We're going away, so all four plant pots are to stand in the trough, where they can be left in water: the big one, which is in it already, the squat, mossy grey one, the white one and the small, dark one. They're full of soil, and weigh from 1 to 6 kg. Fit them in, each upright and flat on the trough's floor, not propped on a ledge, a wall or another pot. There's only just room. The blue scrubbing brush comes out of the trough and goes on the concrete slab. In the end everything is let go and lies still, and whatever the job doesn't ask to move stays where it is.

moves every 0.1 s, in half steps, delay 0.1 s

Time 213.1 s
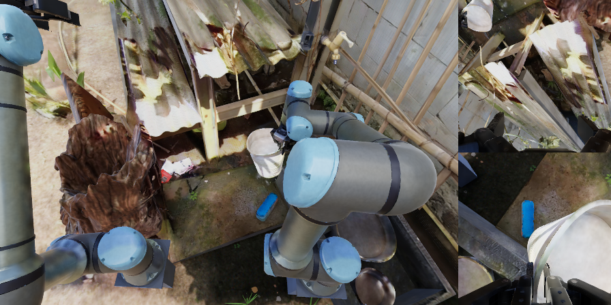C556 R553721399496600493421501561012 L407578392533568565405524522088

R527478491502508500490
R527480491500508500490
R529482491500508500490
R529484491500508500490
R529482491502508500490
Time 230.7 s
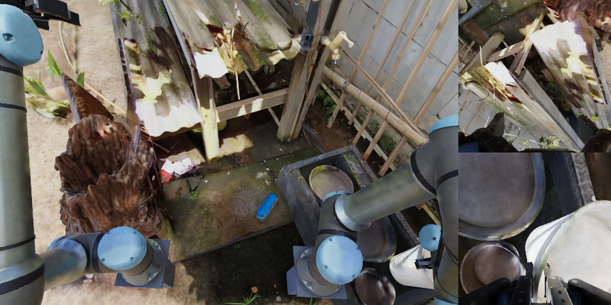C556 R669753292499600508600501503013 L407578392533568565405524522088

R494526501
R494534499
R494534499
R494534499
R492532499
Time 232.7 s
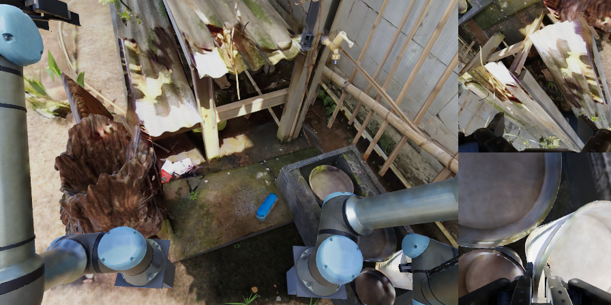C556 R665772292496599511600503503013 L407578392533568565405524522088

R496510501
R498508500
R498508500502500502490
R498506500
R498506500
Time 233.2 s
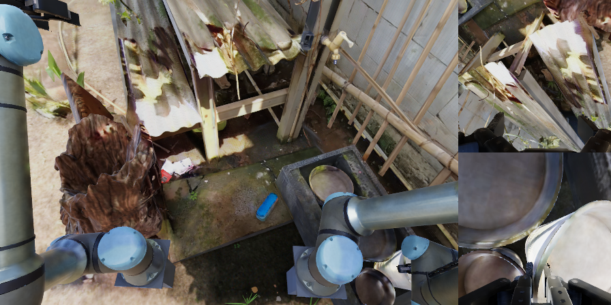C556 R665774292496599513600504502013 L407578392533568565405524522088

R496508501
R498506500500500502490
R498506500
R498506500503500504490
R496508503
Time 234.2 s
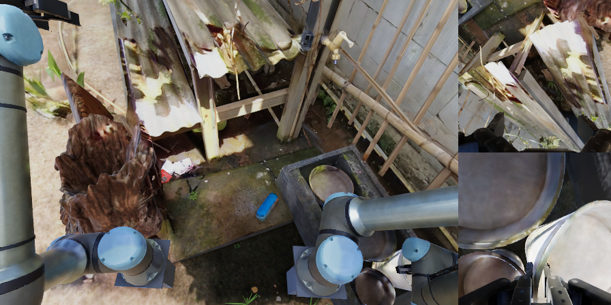C556 R664777292494599514600506503013 L407578392533568565405524522088

hold
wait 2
R498502500502500502490
R498504500
R498504500
R498504502
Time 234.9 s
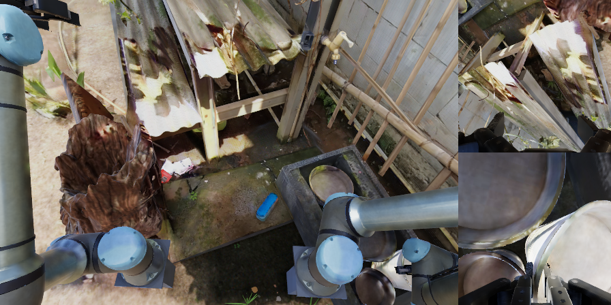C556 R664777292493599515600506503013 L407578392533568565405524522088

R500504500
R498506502
R498506500
R500504500
R498504502
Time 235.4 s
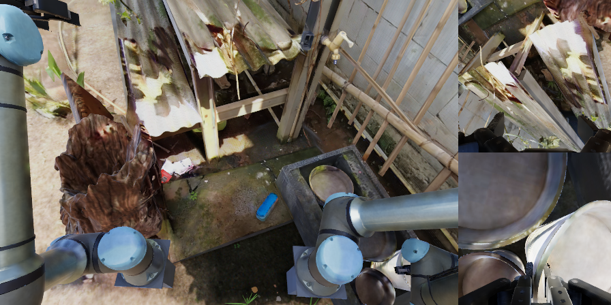C556 R664778292494599515600506503013 L407578392533568565405524522088

R498504502502500502490
R498504502
R498504502
R500500500
hold
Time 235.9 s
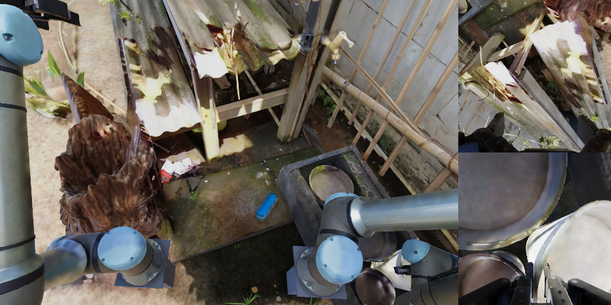C556 R664779293493598516600507503013 L407578392533568565405524522088

hold
hold
hold
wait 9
R498502500500500500518
R498502500500500500518
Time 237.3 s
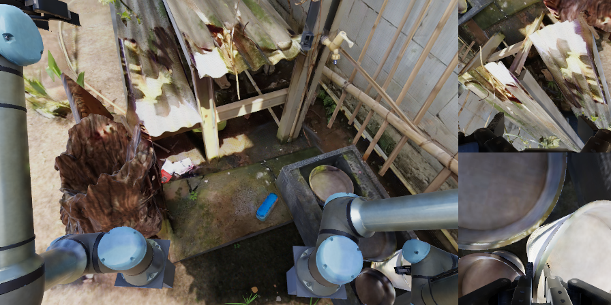C556 R664779293493598516600507503013 L407578392533568565405524522088

R500500500500500500518
R498502500500500500508
hold
R496502503
R494504503
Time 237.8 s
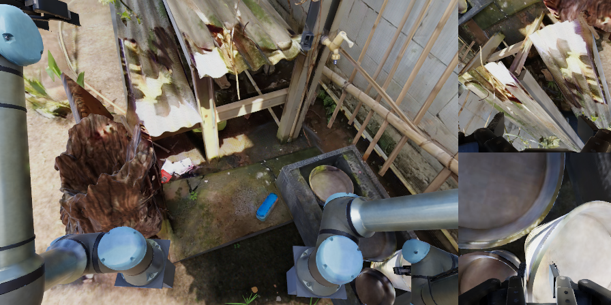C556 R665778292494599516600506503031 L407578392533568565405524522088

R494504503
R496504503
R496502503
R496502503
R496502501
hold
R498486498
R499472496
R501448492
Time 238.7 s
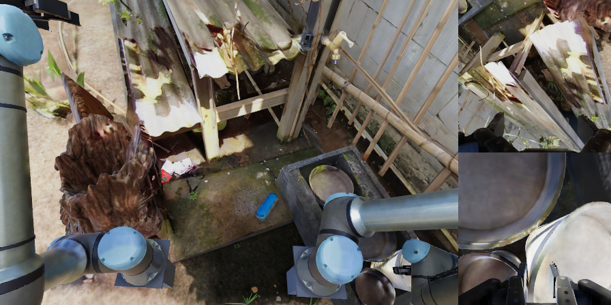C556 R664776292494599516600506503030 L407578392533568565405524522088

R502438489
R502412489
R503396491
R501380494
R501378496
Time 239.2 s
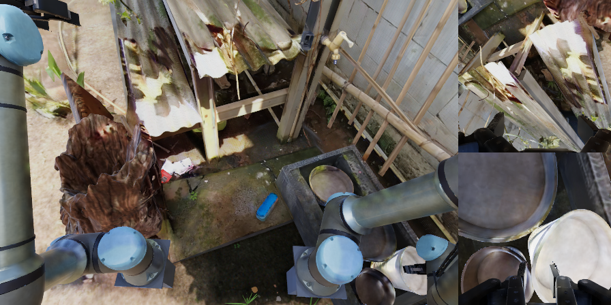C556 R665756290493598516600506503030 L407578392533568565405524522088

R500376498
R500376498
R498378498
R498378498
R498422498
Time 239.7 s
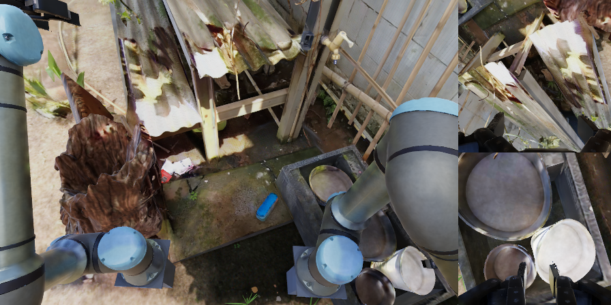C556 R665728290493598516600506503030 L407578392533568565405524522088

R500466500
hold
hold
hold
hold
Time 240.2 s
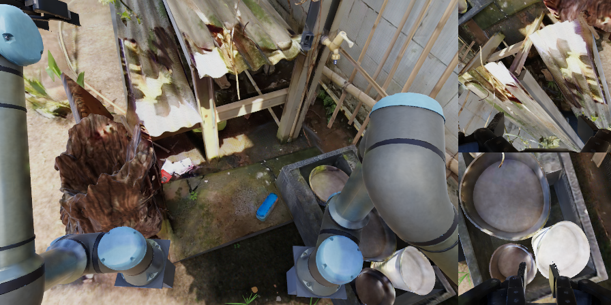C556 R665724290494599516600506503030 L407578392533568565405524522088

hold
hold
hold
hold
hold
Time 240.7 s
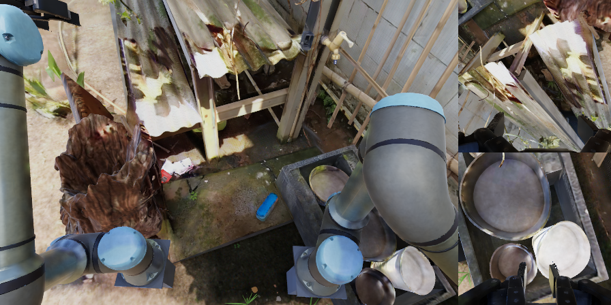C556 R665724290493599516600506503030 L407578392533568565405524522088

hold
hold
hold
hold
hold
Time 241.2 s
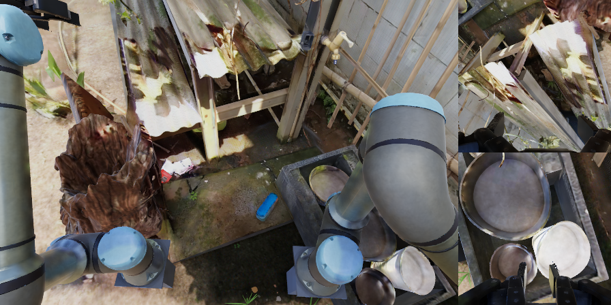C556 R665724290493599516600506503030 L407578392533568565405524522088

done
